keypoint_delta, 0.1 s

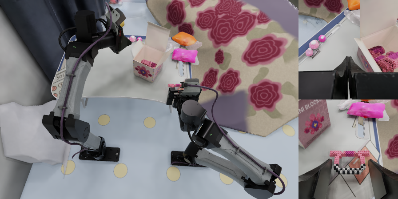R 136 603 388, -4 8 100, 100 1 4, 67. L -77 509 562, 76 26 59, 61 0 -79, 0. Camera 638, 2 87 49, 100 -2 0

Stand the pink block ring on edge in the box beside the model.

R500438499523496501480503498
